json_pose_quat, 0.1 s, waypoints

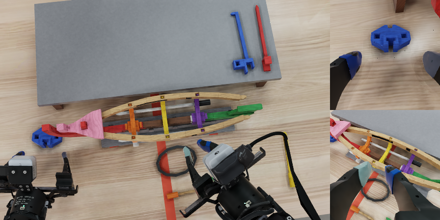R 233 -48 168, 78 45 -43, 50 -87 -1, 21. L 279 250 31, 86 -11 -50, -14 -99 -2, 80. Camera 130 14 824, 26 -3 -97, -12 -99 0
{"right": {"position": [0.233, -0.048, 0.168], "rotation": [0.140, -0.818, -0.215, -0.514], "gripper": 0.021}, "left": {"position": [0.279, 0.250, 0.031], "rotation": [0.027, 0.864, -0.063, 0.498], "gripper": 0.080}}

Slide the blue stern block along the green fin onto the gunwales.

{"right": {"position": [0.232, -0.048, 0.168], "rotation": [0.137, -0.817, -0.216, -0.517], "gripper": 0.022}, "left": {"position": [0.285, 0.251, 0.027], "rotation": [0.026, 0.862, -0.053, 0.503], "gripper": 0.082}}
